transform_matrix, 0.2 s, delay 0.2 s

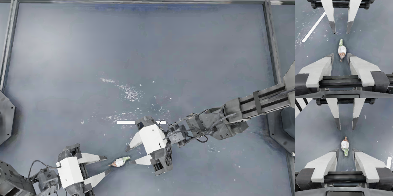R -96 24 43, -32 80 -52, 93 37 0, 28. L -124 101 40, 31 -80 -52, -93 -37 2, 29. Camera -161 -6 795, 29 -1 -96, 0 -100 1
right matrix: -0.192 0.929 -0.317 -0.096 0.480 0.370 0.795 0.024 0.856 0.000 -0.517 0.043; gripper: 0.028
left matrix: 0.207 -0.928 0.310 -0.124 -0.477 -0.372 -0.796 0.101 0.854 0.017 -0.519 0.040; gripper: 0.029

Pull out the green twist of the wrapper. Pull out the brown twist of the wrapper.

right matrix: -0.178 0.937 -0.301 -0.098 0.499 0.350 0.793 0.027 0.848 -0.009 -0.530 0.020
left matrix: 0.188 -0.937 0.294 -0.123 -0.497 -0.349 -0.795 0.095 0.847 0.003 -0.531 0.020; gripper: 0.028
